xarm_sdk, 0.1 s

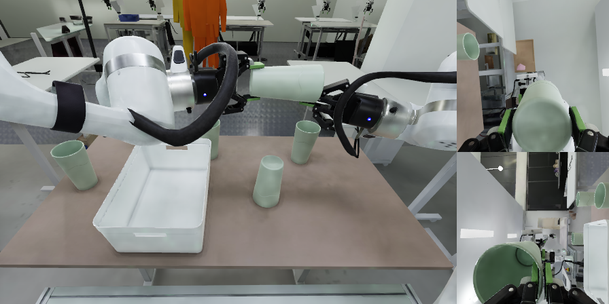R 430 -193 343, 36 93 6, 0 7 -100, 6. L 436 -72 385, 33 -95 -1, 0 -1 100, 70. Camera -79 11 576, 78 -2 -63, -1 -100 2
right.set_servo_cartesian([430.4, -193.4, 342.5, -86.3, 1.7, -20.8])
right.set_gripper_position(60)
left.set_servo_cartesian([436.0, -71.7, 384.6, 90.4, -0.4, 19.0])
left.set_gripper_position(711)

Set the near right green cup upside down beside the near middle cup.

right.set_servo_cartesian([430.4, -193.4, 342.5, -86.3, 1.6, -20.8])
right.set_gripper_position(413)
left.set_servo_cartesian([436.0, -71.7, 384.5, 90.4, -0.3, 19.0])
left.set_gripper_position(308)
